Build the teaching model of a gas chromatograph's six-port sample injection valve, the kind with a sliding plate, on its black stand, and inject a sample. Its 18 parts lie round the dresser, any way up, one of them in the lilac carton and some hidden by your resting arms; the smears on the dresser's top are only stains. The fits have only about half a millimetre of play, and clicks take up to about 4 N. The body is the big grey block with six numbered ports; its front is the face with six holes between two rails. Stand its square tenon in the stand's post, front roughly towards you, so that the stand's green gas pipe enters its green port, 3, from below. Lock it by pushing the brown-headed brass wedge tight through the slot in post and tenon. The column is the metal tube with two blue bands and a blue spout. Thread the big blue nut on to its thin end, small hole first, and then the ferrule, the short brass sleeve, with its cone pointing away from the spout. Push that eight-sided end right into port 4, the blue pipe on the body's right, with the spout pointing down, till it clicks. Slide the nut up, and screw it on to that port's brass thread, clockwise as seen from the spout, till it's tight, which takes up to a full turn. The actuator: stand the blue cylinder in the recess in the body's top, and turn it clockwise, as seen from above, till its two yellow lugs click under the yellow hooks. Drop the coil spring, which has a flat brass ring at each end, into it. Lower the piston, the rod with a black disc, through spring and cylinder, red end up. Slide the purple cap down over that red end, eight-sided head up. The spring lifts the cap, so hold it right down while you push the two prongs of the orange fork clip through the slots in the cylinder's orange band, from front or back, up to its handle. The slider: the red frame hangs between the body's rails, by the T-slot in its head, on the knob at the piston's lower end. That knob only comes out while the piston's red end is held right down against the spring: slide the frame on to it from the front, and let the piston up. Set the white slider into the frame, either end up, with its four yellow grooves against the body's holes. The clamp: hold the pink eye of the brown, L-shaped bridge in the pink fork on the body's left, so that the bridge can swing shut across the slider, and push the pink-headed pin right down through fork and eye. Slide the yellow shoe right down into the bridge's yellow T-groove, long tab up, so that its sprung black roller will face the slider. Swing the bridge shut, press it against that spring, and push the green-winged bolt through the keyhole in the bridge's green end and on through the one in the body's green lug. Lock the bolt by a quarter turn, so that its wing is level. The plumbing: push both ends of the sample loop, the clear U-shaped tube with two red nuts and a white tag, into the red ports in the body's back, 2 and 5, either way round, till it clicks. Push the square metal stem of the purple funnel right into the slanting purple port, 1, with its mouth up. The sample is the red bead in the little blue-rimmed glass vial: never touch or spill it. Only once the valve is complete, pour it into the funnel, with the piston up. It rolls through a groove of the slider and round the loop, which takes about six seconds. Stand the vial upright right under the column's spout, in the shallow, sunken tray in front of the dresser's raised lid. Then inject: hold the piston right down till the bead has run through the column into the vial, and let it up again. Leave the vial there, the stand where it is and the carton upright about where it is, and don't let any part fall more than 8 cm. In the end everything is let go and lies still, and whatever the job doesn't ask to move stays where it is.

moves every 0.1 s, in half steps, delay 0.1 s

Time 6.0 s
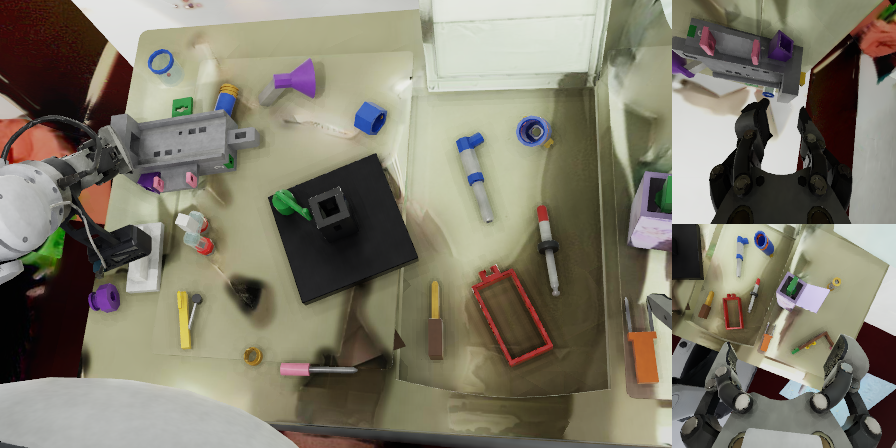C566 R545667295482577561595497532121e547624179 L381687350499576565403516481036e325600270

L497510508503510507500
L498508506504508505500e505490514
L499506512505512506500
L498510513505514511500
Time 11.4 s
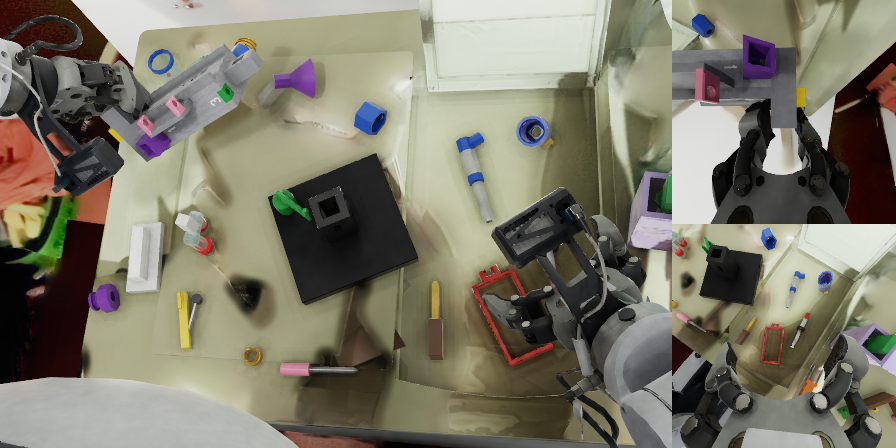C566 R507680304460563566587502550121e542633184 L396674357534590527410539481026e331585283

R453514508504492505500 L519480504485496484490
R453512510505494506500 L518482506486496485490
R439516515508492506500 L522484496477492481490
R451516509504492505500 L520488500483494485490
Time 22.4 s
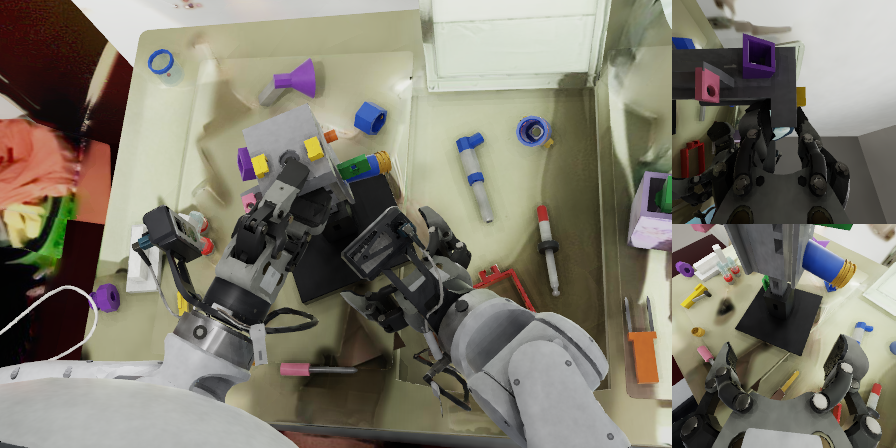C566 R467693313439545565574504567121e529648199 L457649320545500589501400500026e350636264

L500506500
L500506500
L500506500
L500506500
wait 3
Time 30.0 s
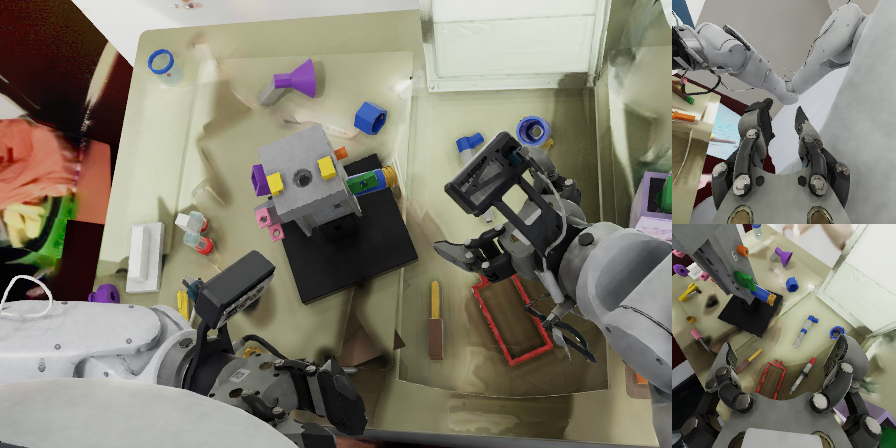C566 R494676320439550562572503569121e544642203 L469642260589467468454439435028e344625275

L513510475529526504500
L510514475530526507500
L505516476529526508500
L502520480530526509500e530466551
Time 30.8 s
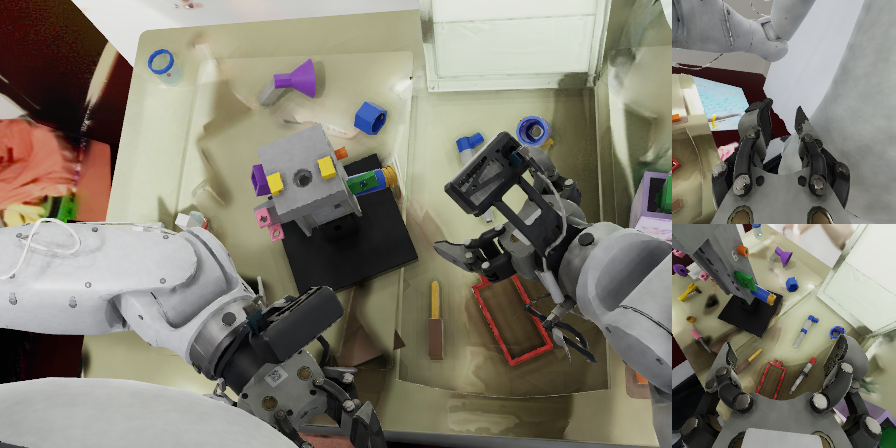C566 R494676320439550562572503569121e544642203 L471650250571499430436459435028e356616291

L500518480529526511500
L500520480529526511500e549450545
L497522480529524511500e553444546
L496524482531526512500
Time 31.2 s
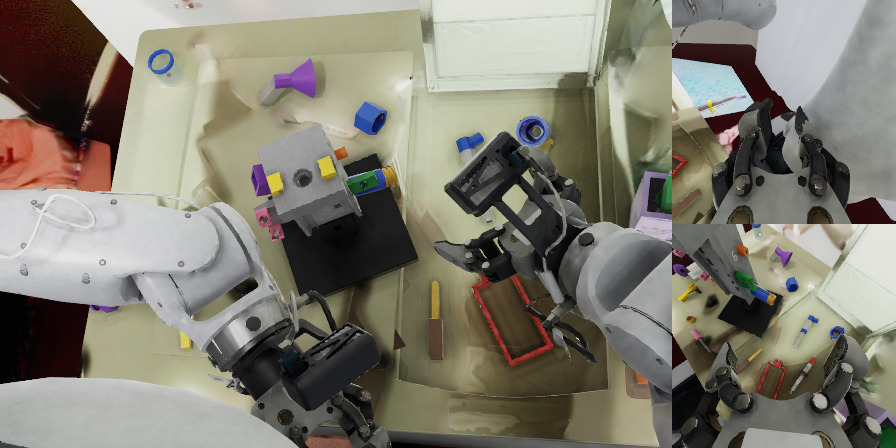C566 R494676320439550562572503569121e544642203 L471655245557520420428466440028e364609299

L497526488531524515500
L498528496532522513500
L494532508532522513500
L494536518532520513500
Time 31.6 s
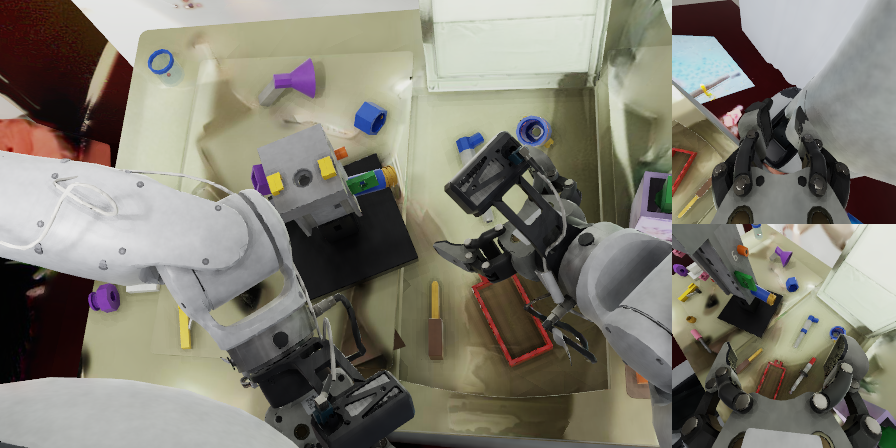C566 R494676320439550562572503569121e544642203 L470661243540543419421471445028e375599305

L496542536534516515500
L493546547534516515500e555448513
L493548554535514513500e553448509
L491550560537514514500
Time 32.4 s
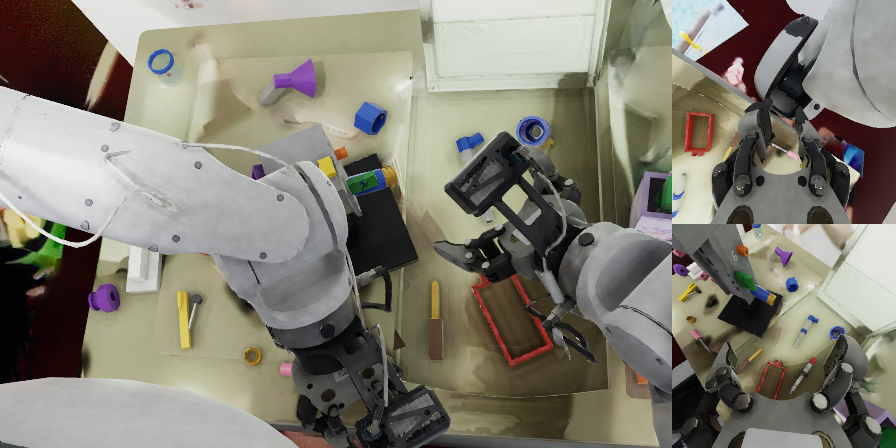C566 R494676320439550562572503569121e544642203 L467678259515579441415479451028e392585308

L501526533523508506500e541472495
L500538544531512508500e553470491
L503542547536518509500
L507540542535520506500
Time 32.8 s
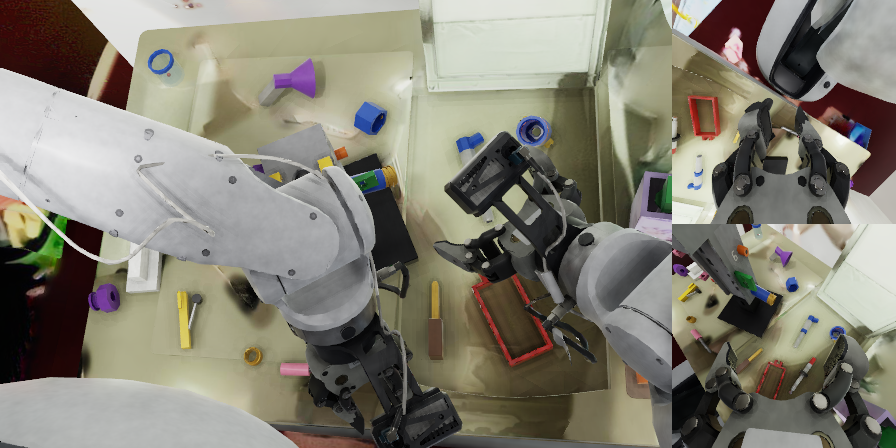C566 R494676320439550562572503569121e544642203 L467685267506590456413483454028e401581307

L513534534535520503500
L514530528533520502500
L518528526533522502500
L520530524533522502500
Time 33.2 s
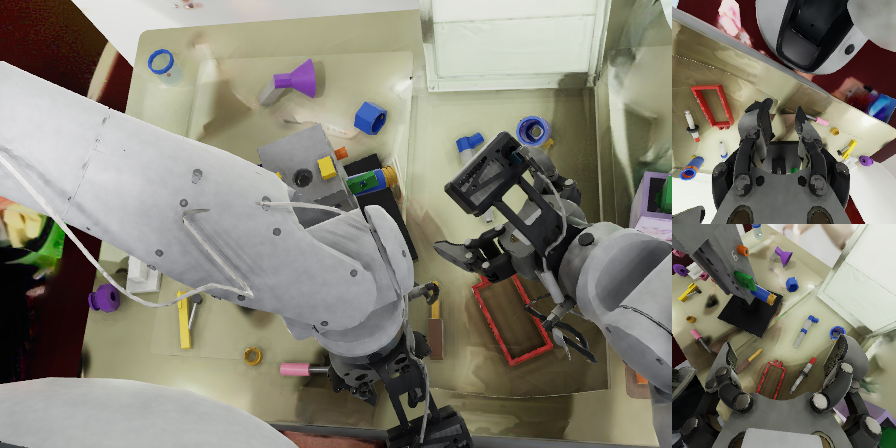C566 R494676320439550562572503569121e544642203 L469692274499598480407492464028e411581304

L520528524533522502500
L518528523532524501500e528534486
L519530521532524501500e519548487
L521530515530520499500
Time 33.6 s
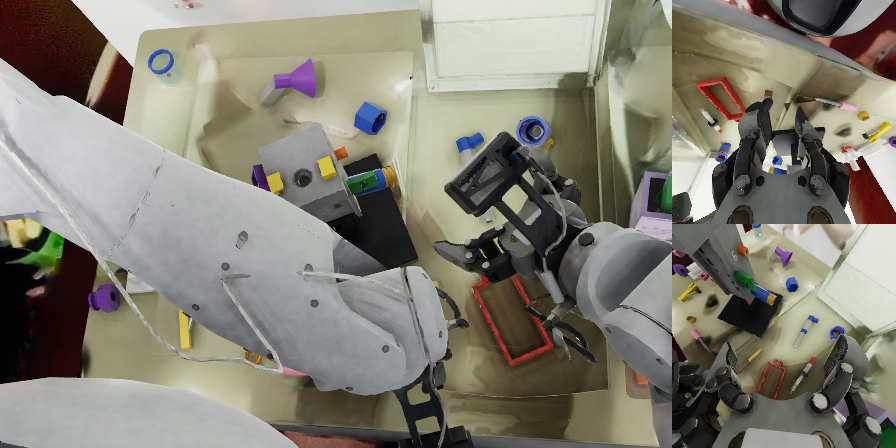C566 R494676320439550562572503569121e544642203 L473698280497600505402498480028e419584300

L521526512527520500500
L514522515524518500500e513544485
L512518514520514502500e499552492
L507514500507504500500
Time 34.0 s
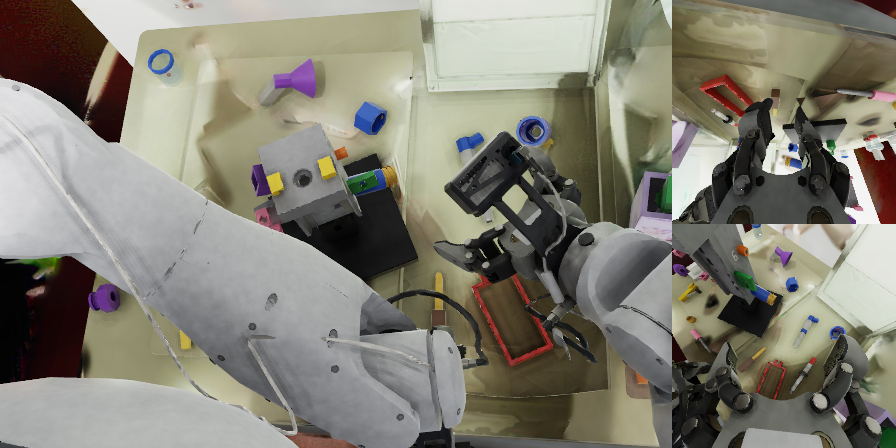C566 R494676320439550562572503569121e544642203 L476703284498597525400500494028e424591297

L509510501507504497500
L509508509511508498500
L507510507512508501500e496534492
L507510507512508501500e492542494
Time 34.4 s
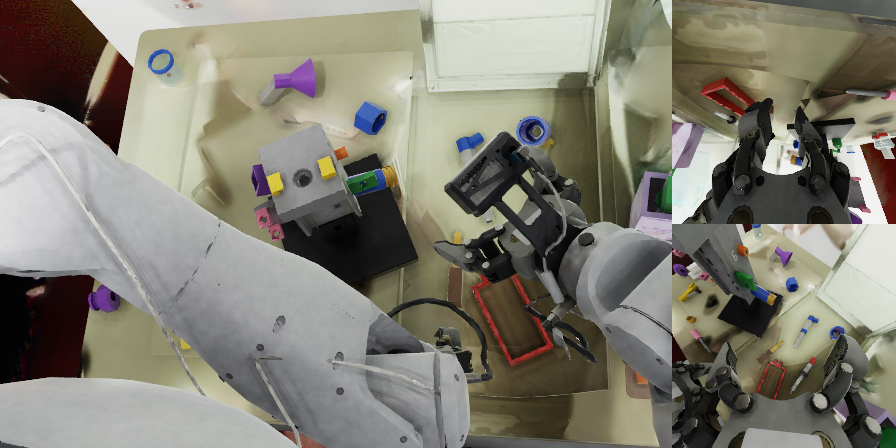C566 R494676320439550562572503569121e544642203 L477705286500595532400500499028e424596295

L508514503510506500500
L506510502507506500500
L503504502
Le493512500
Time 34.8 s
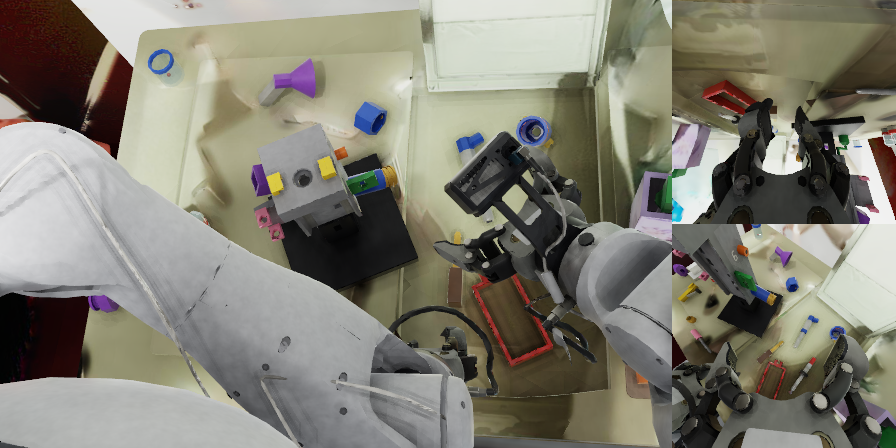C566 R494676320439550562572503569121e544642203 L478707287501593538400500503028e424601294

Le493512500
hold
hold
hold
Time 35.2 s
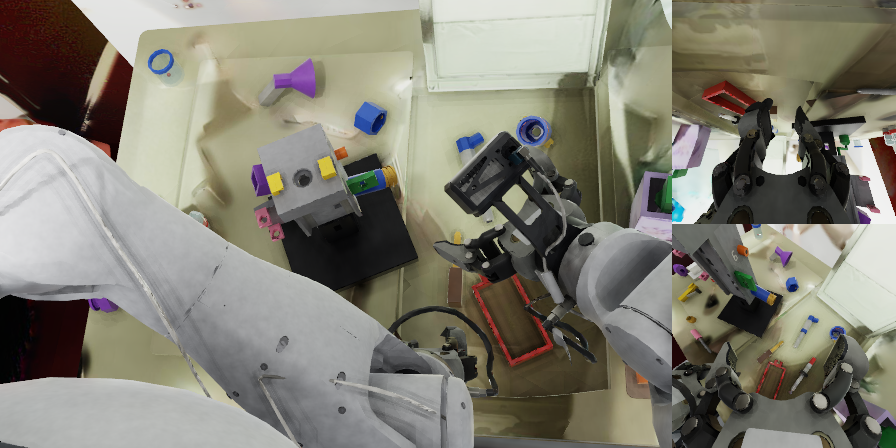C566 R494676320439550562572503569121e544642202 L479707287501592538400500504028e422601295

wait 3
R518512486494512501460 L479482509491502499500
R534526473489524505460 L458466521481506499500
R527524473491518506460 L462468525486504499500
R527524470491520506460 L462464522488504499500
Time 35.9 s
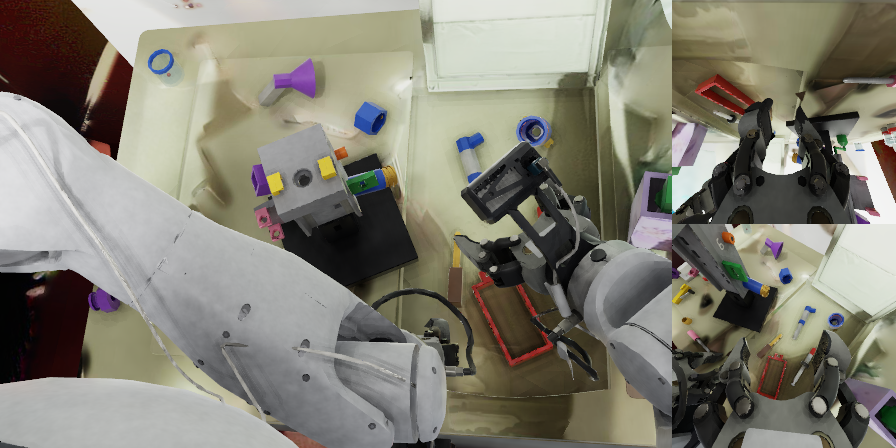C566 R498679317444552565578506562084e542641198 L474703289502595531400501506028e416597299

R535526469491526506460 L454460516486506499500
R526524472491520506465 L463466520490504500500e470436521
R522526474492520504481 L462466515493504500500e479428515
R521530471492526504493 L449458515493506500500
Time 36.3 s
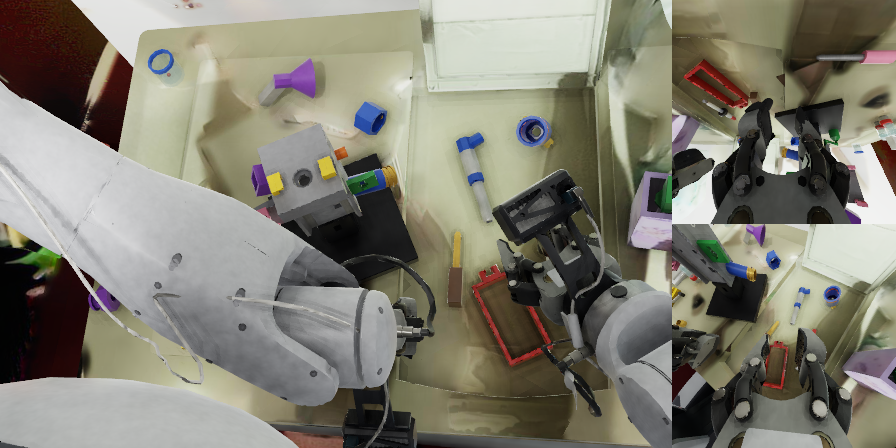C566 R504684312453554570587512548033e539639190 L466697292504597522400502508028e407587305

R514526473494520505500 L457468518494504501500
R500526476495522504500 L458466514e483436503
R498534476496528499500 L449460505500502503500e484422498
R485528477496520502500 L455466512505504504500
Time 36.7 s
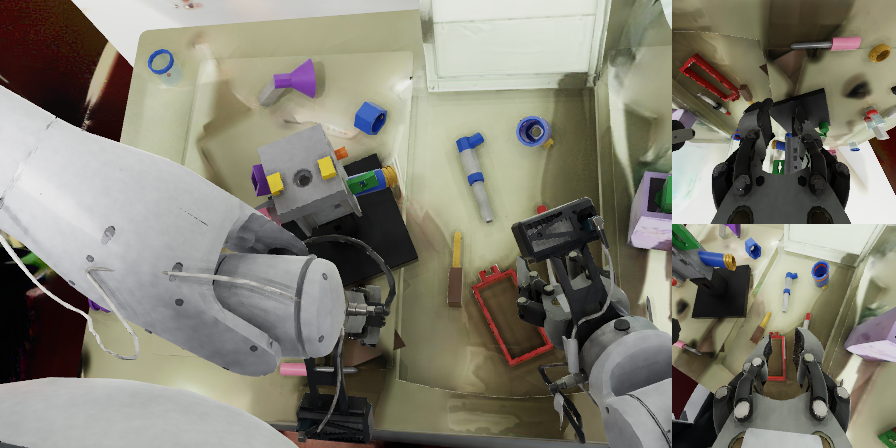C566 R508690307466557575594515532029e532638183 L457690295504598518401502511028e401575307

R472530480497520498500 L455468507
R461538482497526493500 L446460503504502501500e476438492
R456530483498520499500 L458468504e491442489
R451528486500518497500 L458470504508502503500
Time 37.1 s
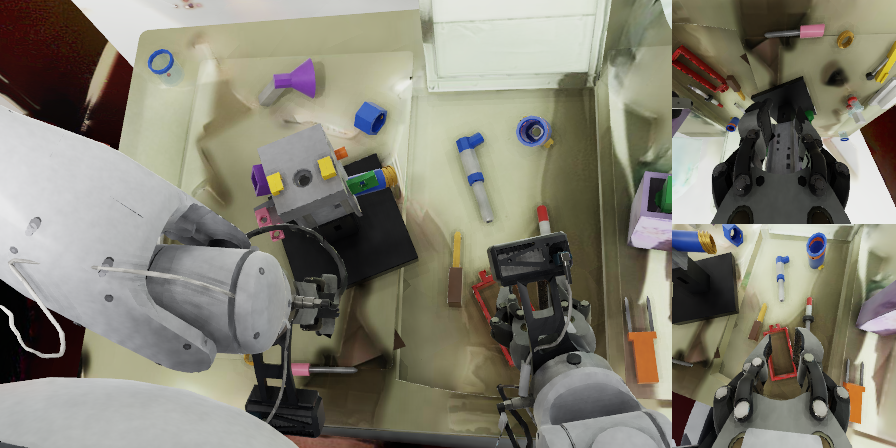C566 R503697303480559578598511516029e521638178 L448682296504598521401501512028e396564306

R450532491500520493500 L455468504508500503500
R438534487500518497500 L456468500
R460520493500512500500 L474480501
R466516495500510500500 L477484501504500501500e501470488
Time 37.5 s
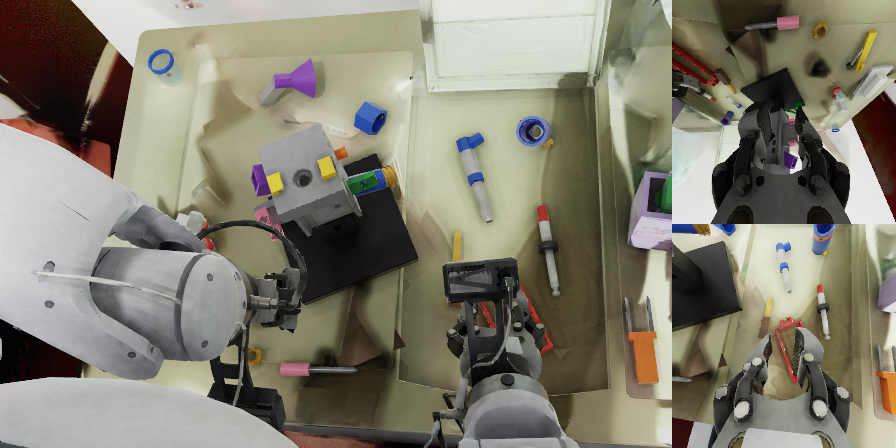C566 R495703301493560580600507503029e511639177 L440677297503597525401500512028e392556304

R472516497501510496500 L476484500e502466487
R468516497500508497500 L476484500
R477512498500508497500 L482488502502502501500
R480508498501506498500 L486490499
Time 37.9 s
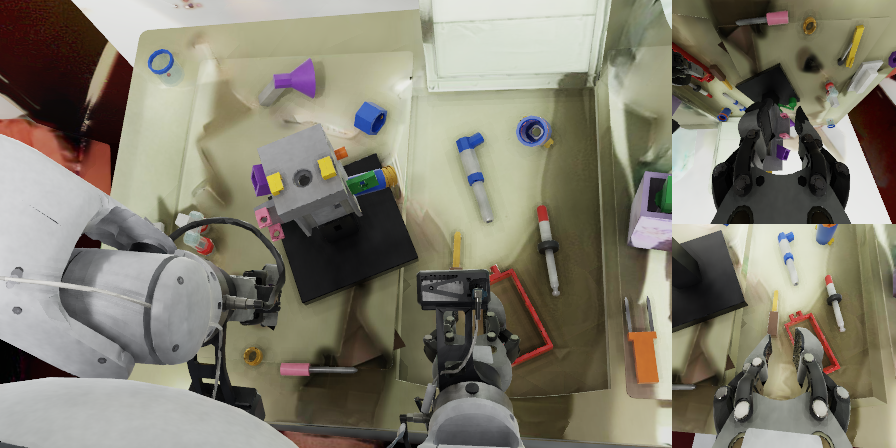C566 R490706300500560580600503497029e505639177 L437673297502596527401499513028e391551302

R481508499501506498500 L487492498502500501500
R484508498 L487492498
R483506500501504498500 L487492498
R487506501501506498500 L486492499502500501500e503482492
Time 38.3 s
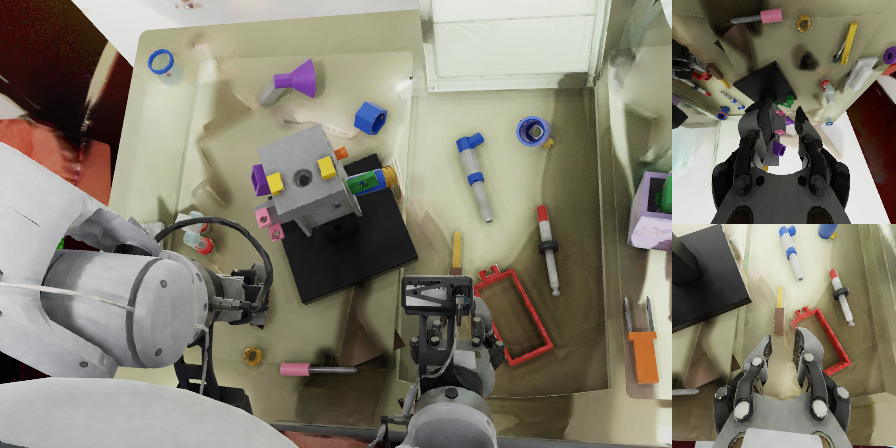C566 R487708299505560580600502493029e501640178 L434672297502596528401498513028e389549302

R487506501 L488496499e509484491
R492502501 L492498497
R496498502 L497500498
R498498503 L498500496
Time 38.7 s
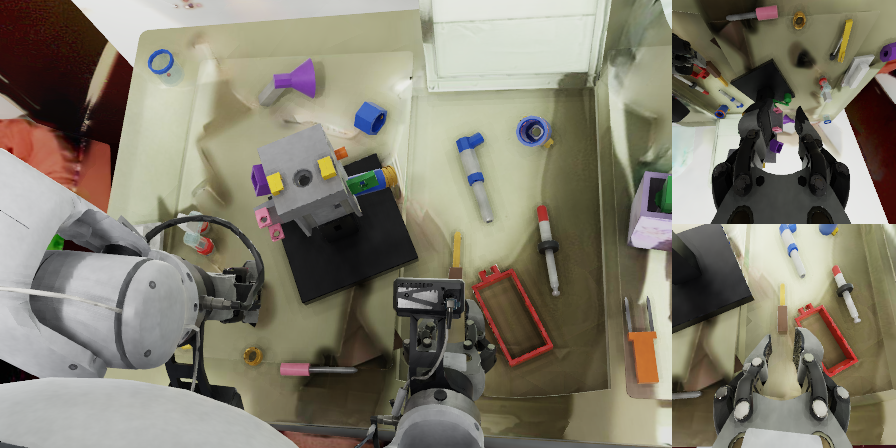C566 R485709299506560580600501491029e499640178 L433671298502596529401498513028e389547301

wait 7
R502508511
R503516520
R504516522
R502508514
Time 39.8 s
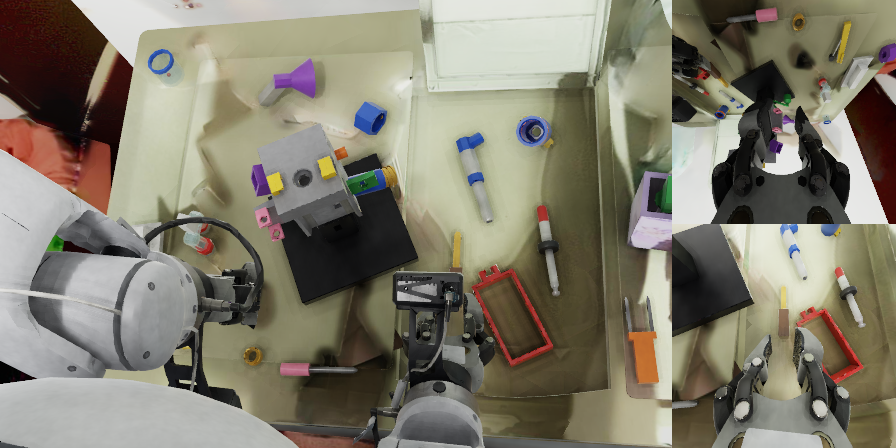C566 R485711302506559580600501491029e499642180 L433671297502596529401498513028e390547300

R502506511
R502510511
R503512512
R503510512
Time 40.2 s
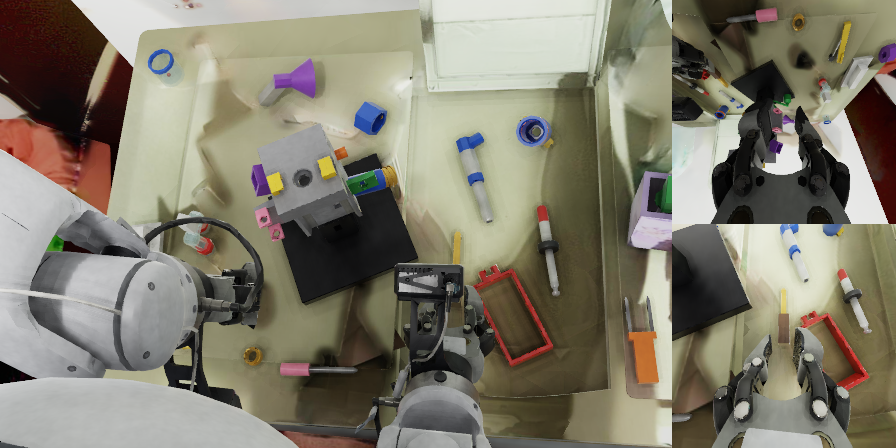C566 R485713304506559580600501491029e498643183 L433671297502596529401498513028e390547300

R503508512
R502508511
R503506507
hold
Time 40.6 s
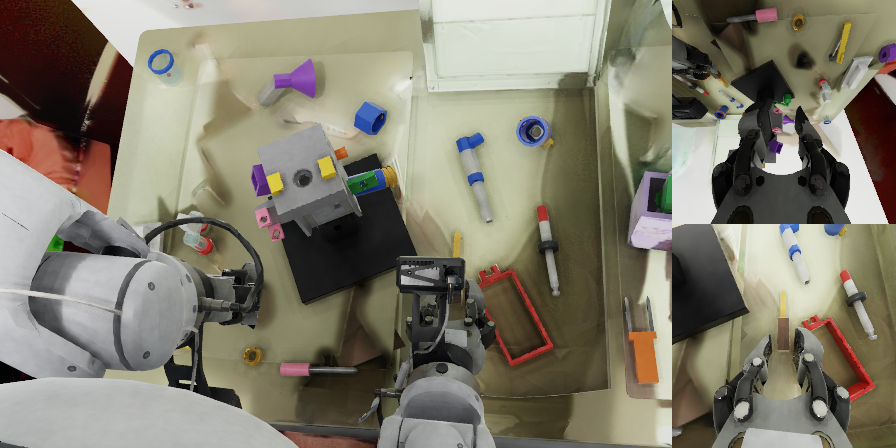C566 R486714306506559580600501491029e498645185 L433671297502596529401498513028e390547300

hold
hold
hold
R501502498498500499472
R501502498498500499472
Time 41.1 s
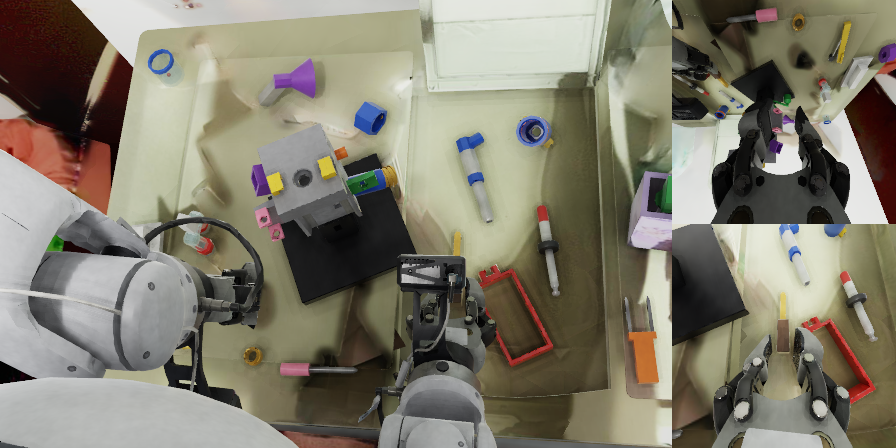C566 R486714307506559580600501491023e498645185 L433671297502596529401498513028e390547300

R498500499498500499484
R498500499500500500485
R498500499500500500485
hold
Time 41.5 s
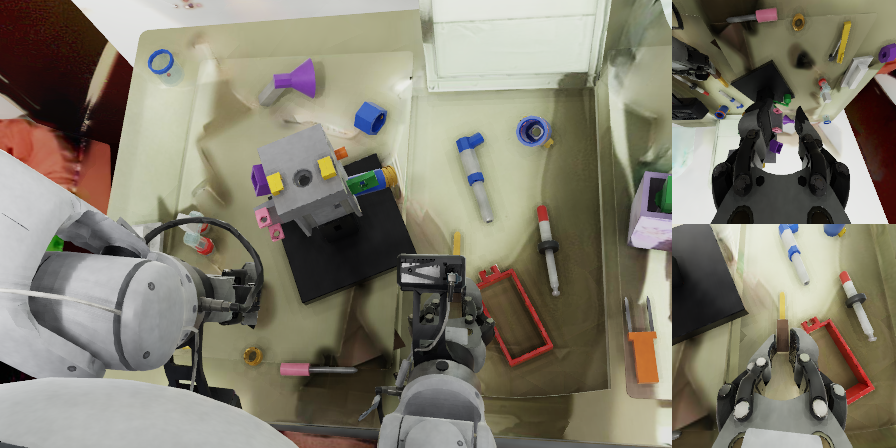C566 R486714307507559580600501491017e498645185 L433671297502596529401498513028e389547300

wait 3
R495472496501496498490 L492506511499500492500
R491442496503494500490 L485512524498500486500
R488422499504492501490 L476516530496498485500
R473428493510482500490 L475516531496498482500
R458436487514472498490 L471518533495498479500
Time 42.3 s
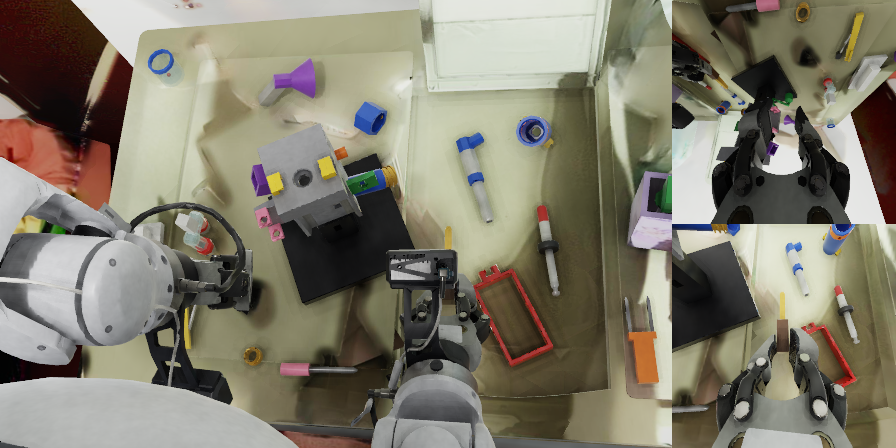C566 R484704306503558581600501496017e500643182 L431673302512595527401509514028e381548301

R467460484508478499490 L474514526495498486500
R458474487507478500490 L474514528497498488500
R444482489509476501490 L481514533497498483500
R444488489506476502490 L475514534498496486500
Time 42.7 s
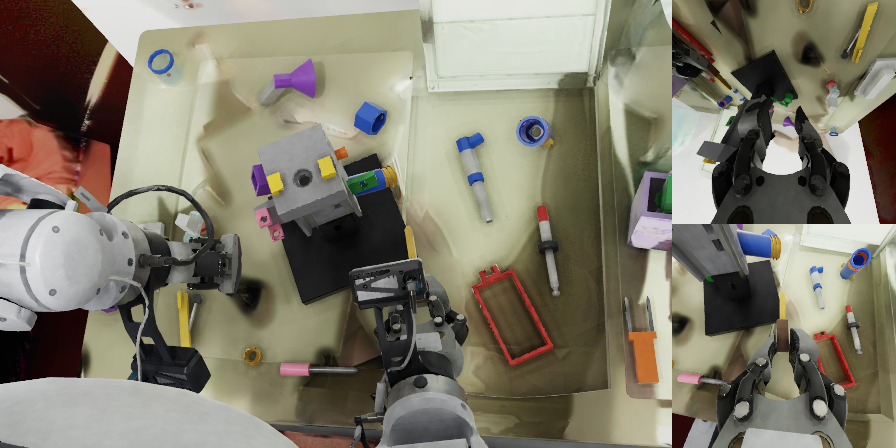C566 R475696303489553584599500513017e506640178 L427676307524594524403522514028e370549300

R455496497504482501490 L484508518499498492500
R465500507503488500490 L493504507e484508498
R470500511502490501490
R476498510502492501490
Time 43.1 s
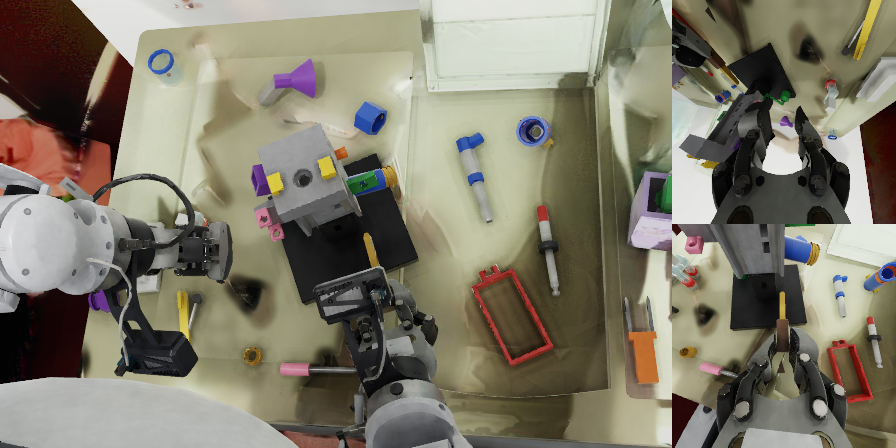C566 R466696302478551583597500525017e508641179 L424677310529593523404527512028e365551299

R480498508
R481500506502496501490
R484500505502494501490
R485498507502494501490
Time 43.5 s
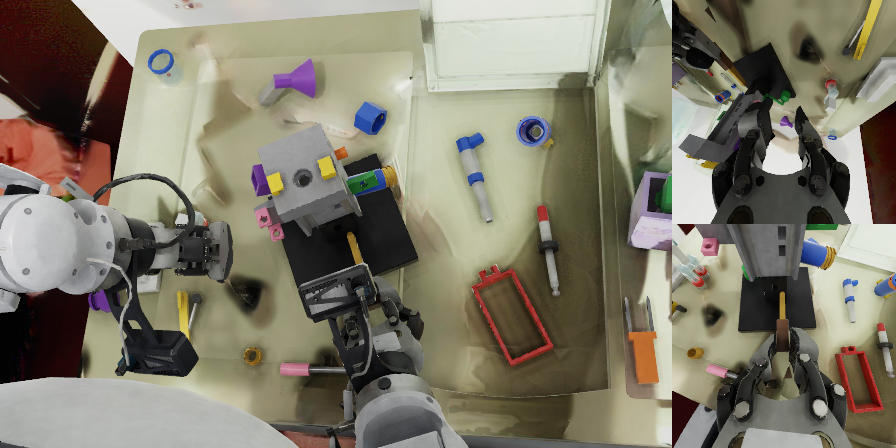C566 R462697303475551582596501529017e507642181 L424677310529593523404527512028e364551299

R485498507
R488498503502498501490
R493498503
R498496503
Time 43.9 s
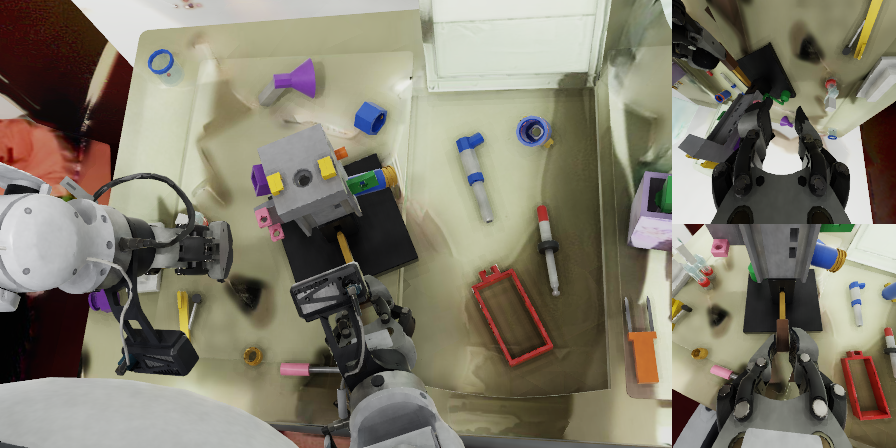C566 R460697304473550582595501531017e507643182 L424677310529593523404527512028e364551299

R499496504
R499496504
R498496503
R499496502
R499496502
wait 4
R498500506
R496502509
R495502514
R494500515
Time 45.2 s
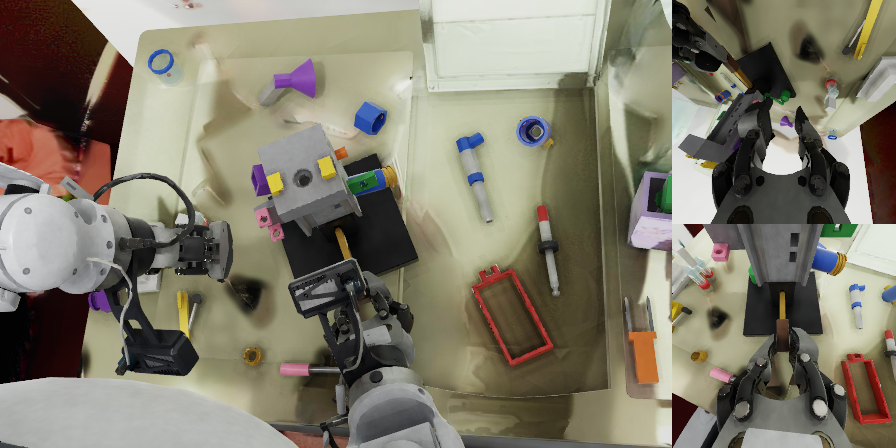C566 R459697305473550582595501531017e507644183 L424677310529593523404527512027e364551299

R495500511
R495500511
R495500514
R495500516
